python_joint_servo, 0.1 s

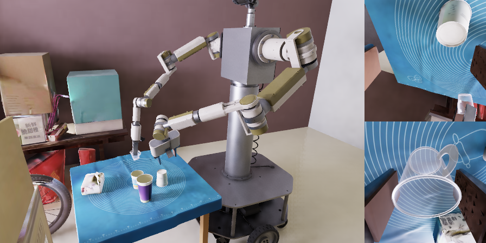R joints -29 82 -46 -105 -53 45, 620 -154 120, 14 21 -97, 6 97 22, 49. L joints 28 76 -50 75 -62 54, 486 74 177, -19 -46 -87, 96 12 -27, 83. Camera 787 1149 783, -32 -88 -34, -94 34 0
right.servo_j([-0.506, 1.439, -0.804, -1.829, -0.931, 0.787])
right.gripper.move(0.049)
left.servo_j([0.489, 1.326, -0.869, 1.315, -1.087, 0.945])
left.gripper.move(0.083)

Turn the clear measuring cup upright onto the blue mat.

right.servo_j([-0.574, 1.472, -0.737, -2.093, -0.850, 0.744])
right.gripper.move(0.042)
left.servo_j([0.467, 1.425, -0.916, 1.666, -1.091, 0.673])
left.gripper.move(0.084)
